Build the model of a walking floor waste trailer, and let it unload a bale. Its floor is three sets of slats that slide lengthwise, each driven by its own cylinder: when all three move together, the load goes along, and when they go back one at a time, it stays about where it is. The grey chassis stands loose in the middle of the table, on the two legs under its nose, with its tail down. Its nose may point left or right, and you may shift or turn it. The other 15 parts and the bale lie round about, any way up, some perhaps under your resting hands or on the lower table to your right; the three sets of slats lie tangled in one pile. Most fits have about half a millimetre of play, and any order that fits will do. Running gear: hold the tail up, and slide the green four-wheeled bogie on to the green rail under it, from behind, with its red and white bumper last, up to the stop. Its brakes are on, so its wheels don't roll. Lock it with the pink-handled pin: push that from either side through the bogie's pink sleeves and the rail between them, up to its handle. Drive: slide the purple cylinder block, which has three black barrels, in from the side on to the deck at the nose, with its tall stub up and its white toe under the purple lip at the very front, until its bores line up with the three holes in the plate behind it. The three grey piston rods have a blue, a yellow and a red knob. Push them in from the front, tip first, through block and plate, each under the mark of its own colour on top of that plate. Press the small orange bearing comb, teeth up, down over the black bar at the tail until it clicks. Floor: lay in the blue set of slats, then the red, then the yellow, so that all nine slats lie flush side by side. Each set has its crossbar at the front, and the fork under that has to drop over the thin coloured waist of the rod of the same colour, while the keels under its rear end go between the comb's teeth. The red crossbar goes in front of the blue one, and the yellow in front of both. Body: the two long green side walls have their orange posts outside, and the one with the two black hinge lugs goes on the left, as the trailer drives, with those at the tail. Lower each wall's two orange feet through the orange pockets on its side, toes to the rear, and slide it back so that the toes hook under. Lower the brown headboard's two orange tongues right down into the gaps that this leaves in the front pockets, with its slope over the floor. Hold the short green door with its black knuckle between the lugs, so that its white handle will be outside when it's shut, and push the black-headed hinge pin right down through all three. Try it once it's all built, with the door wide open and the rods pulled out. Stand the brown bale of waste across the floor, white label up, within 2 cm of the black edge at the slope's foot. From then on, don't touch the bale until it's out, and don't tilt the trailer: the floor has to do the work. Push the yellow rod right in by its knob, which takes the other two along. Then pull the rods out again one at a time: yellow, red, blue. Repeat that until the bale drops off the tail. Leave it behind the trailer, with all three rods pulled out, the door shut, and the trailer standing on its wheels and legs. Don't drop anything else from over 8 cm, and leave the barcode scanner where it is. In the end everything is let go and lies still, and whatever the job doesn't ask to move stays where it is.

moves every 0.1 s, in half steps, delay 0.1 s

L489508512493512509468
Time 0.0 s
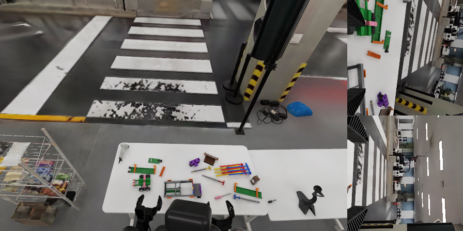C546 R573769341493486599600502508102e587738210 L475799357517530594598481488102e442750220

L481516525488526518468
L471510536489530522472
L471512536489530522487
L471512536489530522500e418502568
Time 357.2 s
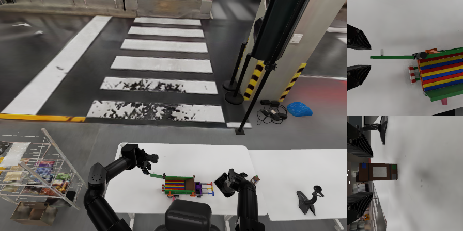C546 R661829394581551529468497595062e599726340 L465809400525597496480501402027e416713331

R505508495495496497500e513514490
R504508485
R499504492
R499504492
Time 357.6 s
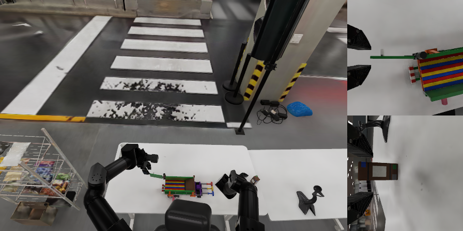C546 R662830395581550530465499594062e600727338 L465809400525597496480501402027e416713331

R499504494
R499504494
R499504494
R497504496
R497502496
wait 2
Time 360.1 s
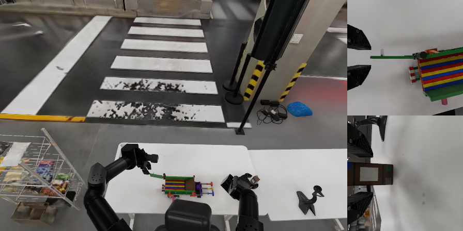C546 R673836397581550530466500594062e602738332 L465809400525597496480501402027e416713331

hold
R498502498502500500460
R500502500502500500460
R500502500500500500460
R500500500500500500462
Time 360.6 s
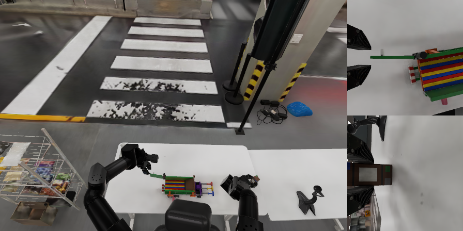C546 R672836397581550530466500594040e602738332 L465809400525597496480501402027e416713331

R500500498500500500462
R500500500500500500462
hold
hold
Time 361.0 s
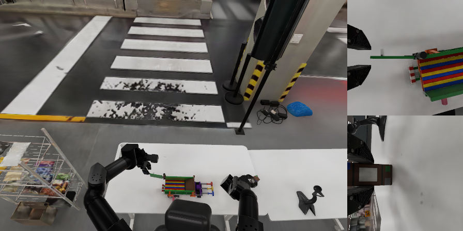C546 R672836397581550530466500594040e602738332 L465809400525597496480501402027e416713331

hold
hold
R498472498
R494446497500502502490
R473420496507510509490
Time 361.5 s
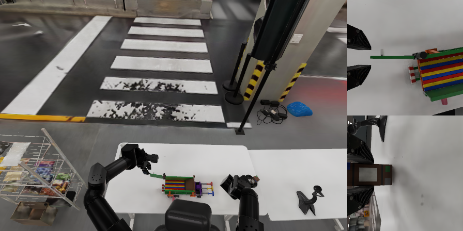C546 R671834396581551529466500594040e604733334 L465809400525597496480501402027e416713331

R446414491514516514490
R419418487517520522490
R409422484518522526490
R405426485520524528490
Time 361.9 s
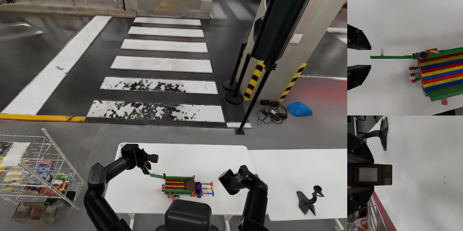C546 R661818392579557524479489597040e610714338 L465809400525597496480501402027e416713331

R401432485520524528490
R412446490517522524490
R423458494515518520490
R435468495515516518490
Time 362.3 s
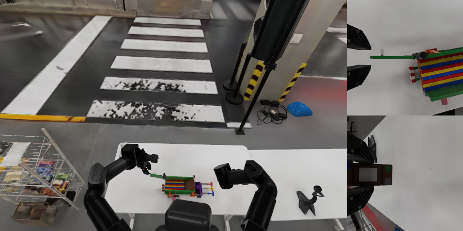C546 R644807388572567519498475597040e615703337 L465809400525597496480501402027e416713331

R433472495515518518490
R428476494515520520490
R435484497513516518490
R436480505515516518490
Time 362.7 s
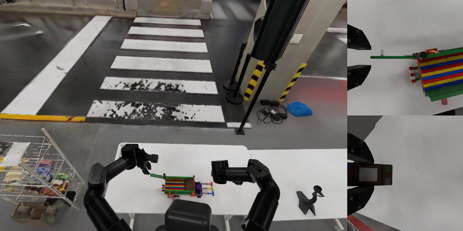C546 R631803385565574516514468594040e616702337 L465809400525597496480501402027e416713331

R432478505517518518490
R441480508514516516490
R441482508514516516490
R435484499515520518490
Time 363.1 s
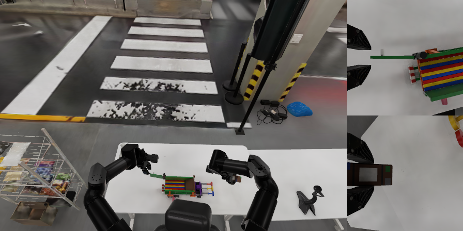C546 R618800384558580516529462588040e613699338 L465809400525597496480501402027e416713331

R443488500512518516490
R444486502512518516490
R437486496515520518490e496464503
R445486499512516516490e494454503
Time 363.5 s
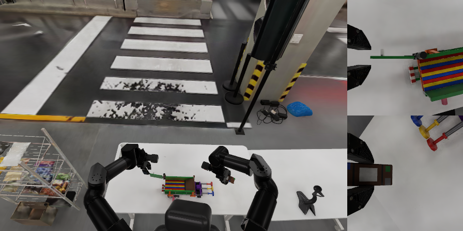C546 R605798383549586516545459579040e613699338 L465809400525597496480501402027e416713331

R452482502514514514490
R439484496514518516490
R447488495512516515490
R447488497512514515490
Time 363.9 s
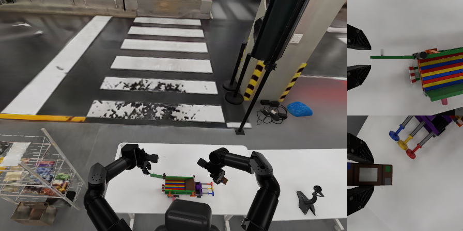C546 R592796382541589518559459569040e613693338 L465809400525597496480501402027e416713331

R439486494513518518490
R443486496512516516490
R441484500512516516490
R433484497515518518490
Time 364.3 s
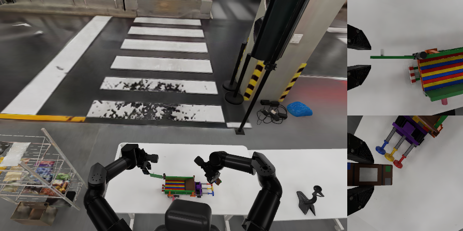C546 R581794381533592521571461558040e615692337 L465809400525597496480501402027e416713331

R441486496512514516490
R440490492510514517490
R433490495513518520490
R439490494513516518490
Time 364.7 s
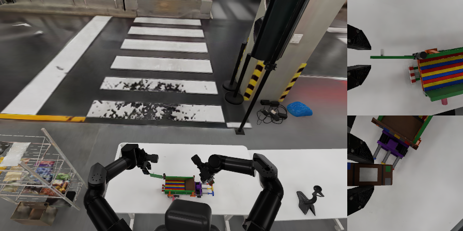C546 R568792380525593526582465545040e616693336 L465809400525597496480501402027e416713331

R441496494512516516490
R431500495513518518490
R441502494510514517490
R439508496510514517490
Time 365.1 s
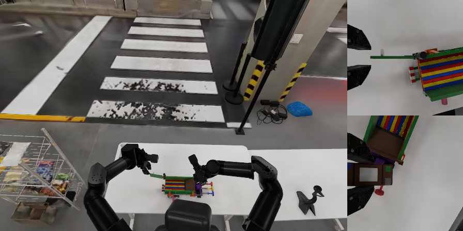C546 R556791379517593532591473531040e617697336 L465809400525597496480501402027e416713331

R434514501515518518490
R437514496512514516490
R439520496510514517490
R434524503513516518490e470530514
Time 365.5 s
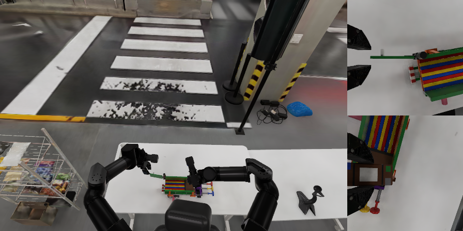C546 R544794379510592539597482518040e614703338 L465809400525597496480501402027e416713331

R437526498510514517490e468530514
R443528498510514515490
R448528501510514515490
R451526499508512513490
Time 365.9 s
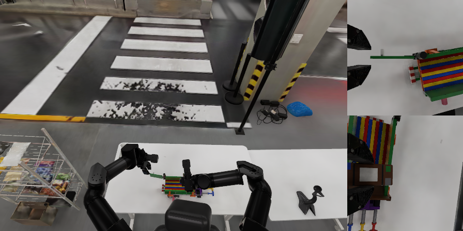C546 R532799380504589545600492506040e608710340 L465809400525597496480501402027e416713331

R462520501507510509490
R478512501505506505490
R490514501
R495518505e487496506
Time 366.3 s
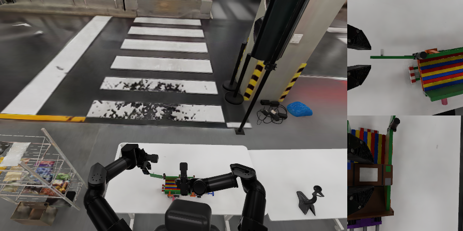C546 R525803380502587549600498500040e604716341 L465809400525597496480501402027e416713331

R492520503500502502490e485496508
R497514505
R497512505502500502490
R494512503
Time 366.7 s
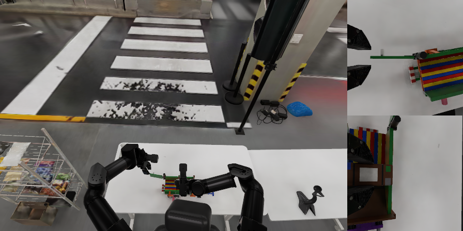C546 R524807380502587549600499498040e601717342 L465809400525597496480501402027e416713331

R494514503502502502490
R494510503
R498506500e494496503
Re497490505
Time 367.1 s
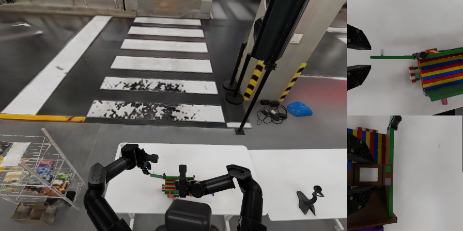C546 R524810380502587549600500498040e600718342 L465809400525597496480501402027e416713331

R499496506
R496496503
R496496503
R498496502
R498496502
hold
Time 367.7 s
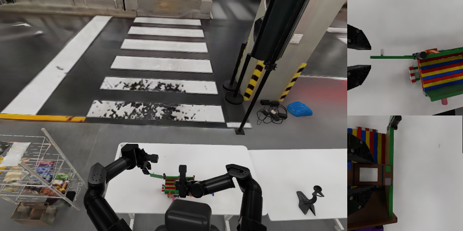C546 R524810380502587550600499498040e600718342 L465809400525597496480501402027e416713331

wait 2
R498506502498500502490
R500512502496500503490
R504512501
R504512501
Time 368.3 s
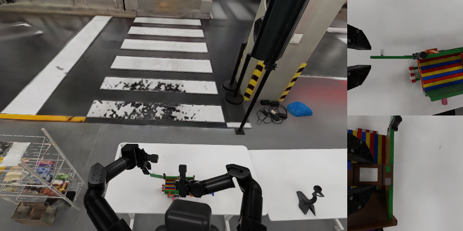C546 R523810381500587549600501498040e600718342 L465809400525597496480501402027e416713331

R502516500
R502514498
R502516498
R500516500
